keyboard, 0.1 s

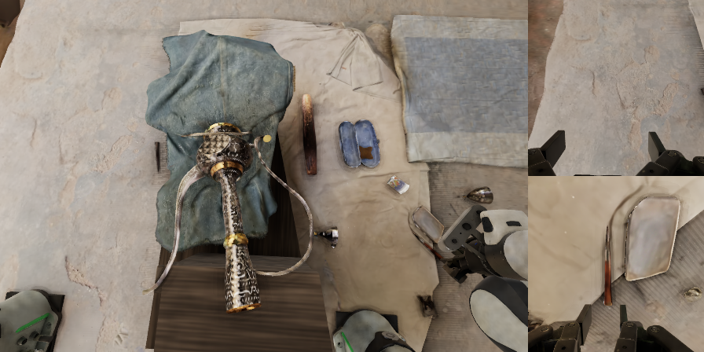R 482 626 -94, 15 98 -14, 72 -1 70, 33. L -721 303 82, 3 89 46, 100 -1 -4, 88. Camera 685, -2 98 20, 100 2 0

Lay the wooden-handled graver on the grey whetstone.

R> f8
